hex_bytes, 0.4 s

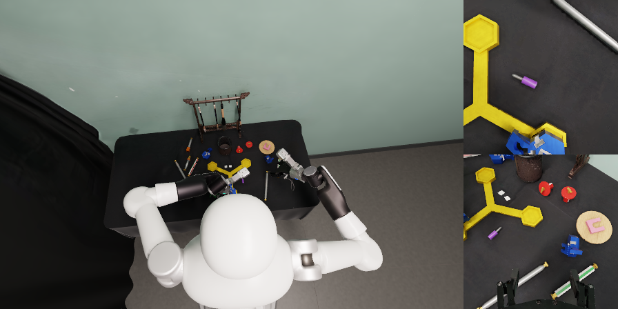R 211 1116 458, -53 70 48, 67 0 74, 70. L -34 1228 356, 21 97 15, 57 0 -82, 48. Camera 1267, -2 90 44, 100 2 0

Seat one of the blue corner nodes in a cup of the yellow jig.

8008008008008008000007FC80B8187FF7FE7FBF18
